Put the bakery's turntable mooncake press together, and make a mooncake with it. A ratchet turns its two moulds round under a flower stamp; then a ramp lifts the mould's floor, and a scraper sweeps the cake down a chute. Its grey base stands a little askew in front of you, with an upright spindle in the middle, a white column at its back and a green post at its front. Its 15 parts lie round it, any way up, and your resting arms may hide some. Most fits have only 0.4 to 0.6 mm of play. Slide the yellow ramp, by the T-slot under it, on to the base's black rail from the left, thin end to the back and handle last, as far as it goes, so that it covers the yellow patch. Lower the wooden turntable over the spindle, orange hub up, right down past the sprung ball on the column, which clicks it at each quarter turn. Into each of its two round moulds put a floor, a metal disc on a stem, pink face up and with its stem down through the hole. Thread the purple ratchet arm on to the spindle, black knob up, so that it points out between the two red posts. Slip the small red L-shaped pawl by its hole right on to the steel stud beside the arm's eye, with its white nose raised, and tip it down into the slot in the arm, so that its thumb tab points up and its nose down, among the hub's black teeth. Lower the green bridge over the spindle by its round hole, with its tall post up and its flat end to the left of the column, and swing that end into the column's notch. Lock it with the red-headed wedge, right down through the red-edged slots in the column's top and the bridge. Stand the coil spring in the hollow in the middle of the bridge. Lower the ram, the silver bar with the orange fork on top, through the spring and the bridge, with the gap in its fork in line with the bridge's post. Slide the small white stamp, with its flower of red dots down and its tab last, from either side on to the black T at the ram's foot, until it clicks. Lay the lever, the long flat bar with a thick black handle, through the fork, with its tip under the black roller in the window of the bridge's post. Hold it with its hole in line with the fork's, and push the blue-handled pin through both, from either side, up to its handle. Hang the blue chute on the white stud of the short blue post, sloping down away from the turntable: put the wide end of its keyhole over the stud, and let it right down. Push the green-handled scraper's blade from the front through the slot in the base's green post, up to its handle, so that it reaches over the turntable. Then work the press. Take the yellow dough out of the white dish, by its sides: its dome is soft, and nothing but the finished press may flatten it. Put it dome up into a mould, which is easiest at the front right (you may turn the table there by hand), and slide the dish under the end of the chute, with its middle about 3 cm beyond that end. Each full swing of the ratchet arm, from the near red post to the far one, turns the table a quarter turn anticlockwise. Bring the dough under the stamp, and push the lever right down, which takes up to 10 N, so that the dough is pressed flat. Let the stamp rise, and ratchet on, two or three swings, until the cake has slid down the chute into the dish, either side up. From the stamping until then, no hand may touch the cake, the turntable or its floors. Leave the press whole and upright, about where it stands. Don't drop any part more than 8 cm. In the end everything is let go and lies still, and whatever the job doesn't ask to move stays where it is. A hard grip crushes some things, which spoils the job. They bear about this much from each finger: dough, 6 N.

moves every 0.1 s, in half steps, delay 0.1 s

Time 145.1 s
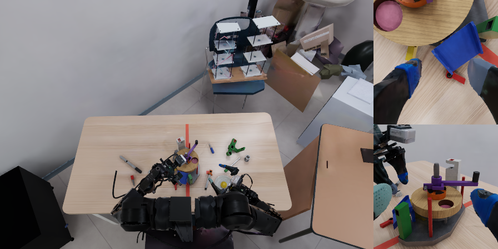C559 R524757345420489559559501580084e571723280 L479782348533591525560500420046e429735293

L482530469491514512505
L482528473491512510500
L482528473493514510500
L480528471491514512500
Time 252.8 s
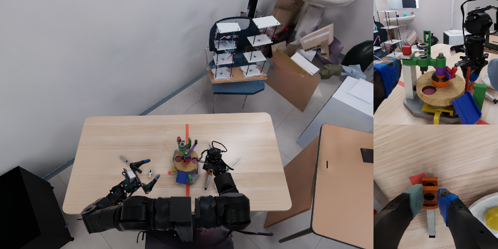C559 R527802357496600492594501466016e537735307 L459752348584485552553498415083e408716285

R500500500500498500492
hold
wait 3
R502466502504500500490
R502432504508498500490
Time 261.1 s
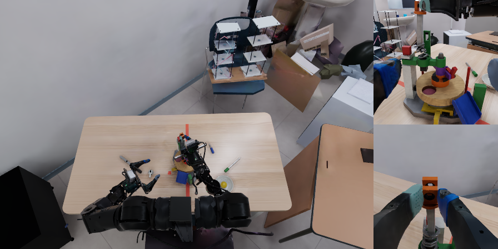C559 R489735382460512591591500541016e542739289 L459752348584485552553498415083e408716285

R500474496492502498490
R498472494486502495490
R498464496
R498468502508500502490
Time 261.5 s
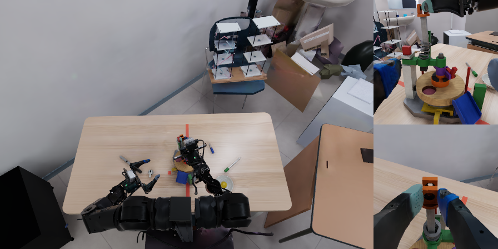C559 R489736381460524589591501541016e542739290 L459752348584485552553498415083e408716285

R500480504506500502490
R500482504506500500490
R500482504506500500490
R500482502506500502490
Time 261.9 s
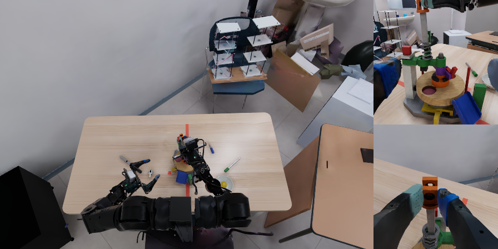C559 R489734381460524589591501541016e541739290 L459752348584485552553498415083e408716285

R500488502
R500494502
R502496500
hold
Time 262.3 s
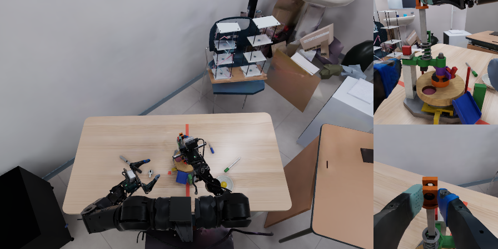C559 R488733381460522589591501541016e542739290 L459752348584485552553498415083e408716285

hold
hold
hold
R500492500504500502490
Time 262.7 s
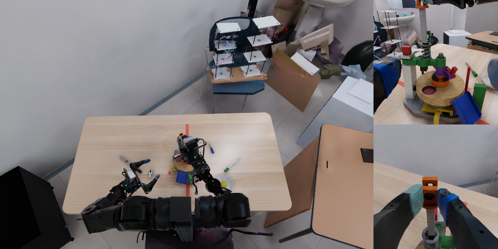C559 R489732381460521589591501541016e542739290 L459752348584485552553498415083e408716285

R502484502508500502490
R502490500506500502490
hold
hold
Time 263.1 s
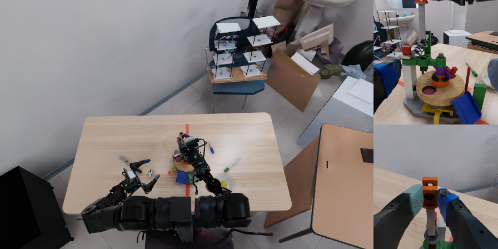C559 R489730381460517590591501541016e542739290 L459752348584485552553498415083e408716285

hold
hold
hold
R500508500
R498514500
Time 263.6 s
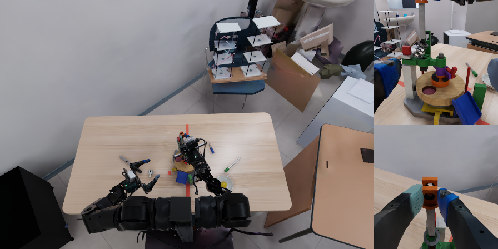C559 R489730381460517590591501541016e542739290 L459752348584485552553498415083e408716285

R498516500
R498520500
R498520500
R498518498
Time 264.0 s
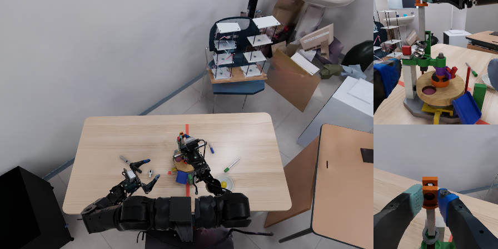C559 R489732382460516590591500540016e542739290 L459752348584485552553498415083e408716285

R496516498
R496518498
R496518498
R496524498
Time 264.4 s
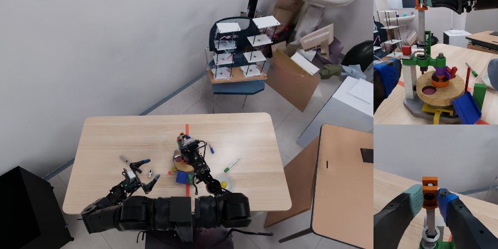C559 R489734382460515591592500540016e542739289 L459752348584485552553498415083e408716285

R496520498
R496518498
R496518498
R496518498
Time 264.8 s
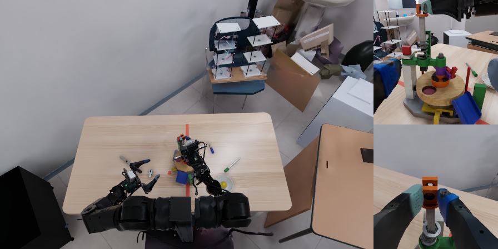C559 R489736382460515590591500540016e542739289 L459752348584485552553498415083e408716285

R496520498
R498524498494500500490
R500524500
R498518500
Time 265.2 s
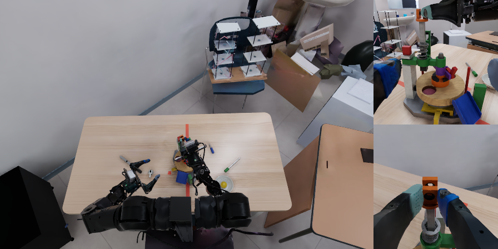C559 R489739382459516590591500541016e542739288 L459752348584485552553498415083e408716285

R498520498
R498524498
R500528498494502498490e506498504
R500526498e506498504
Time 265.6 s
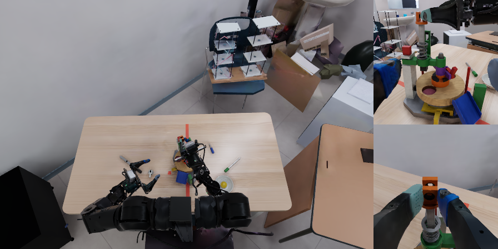C559 R489740382459515590591501541016e542739288 L459752348584485552553498415083e408716285

R498530498494498498490
R500532498494500498490
R502536498492500496490
R500500500500500500490
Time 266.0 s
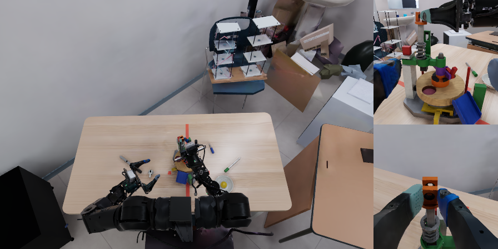C559 R488740382459511591591501541016e542739289 L459752348584485552553498415083e408716285

hold
R500504500
R500508500
R500508500
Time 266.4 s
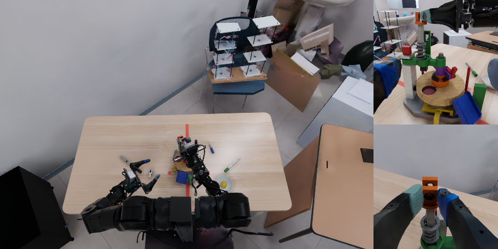C559 R488740382459511591591501541016e542739289 L459752348584485552553498415083e408716285

R500494500
R500482500
R502474500
R500468502
R500464504
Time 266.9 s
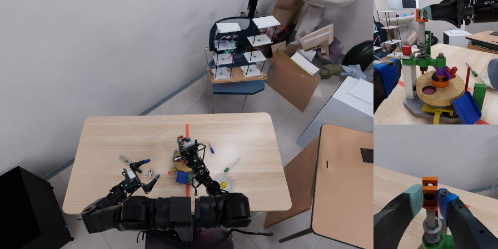C559 R488738381459514590591502541016e542739289 L459752348584485552553498415083e408716285

R502462504
R504468500498500496490
R506474496490500491490
R504480498494500496490
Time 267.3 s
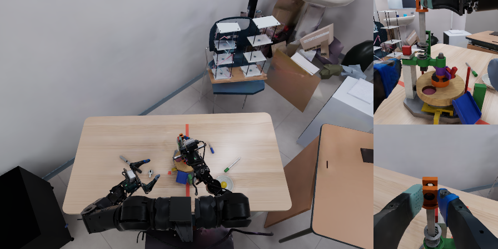C559 R489734381459518590591501541016e543738290 L459752348584485552553498415083e408716285

R502482502
R502494502
R500496502
R500496502
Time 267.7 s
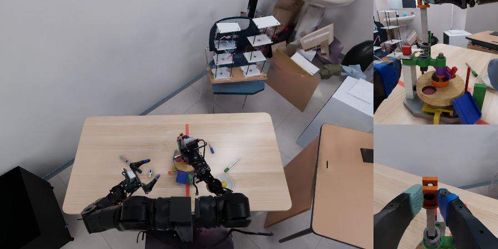C559 R489732381460520589591501541016e544738291 L459752348584485552553498415083e408716285

R500496502
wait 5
R498496504504500500490
R496490506506500500490
R496492504
